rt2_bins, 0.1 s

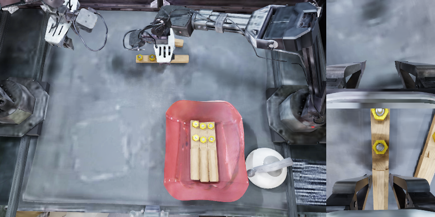R 201 -28 30, -2 -3 -100, 100 1 -2, 26. L 196 266 133, -2 -10 -99, -98 22 0, 48. Camera -246 -27 831, 30 1 -95, 3 -100 0

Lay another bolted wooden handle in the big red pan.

0 116 125 144 128 130 112 255 128 128 128 128 128 128 58
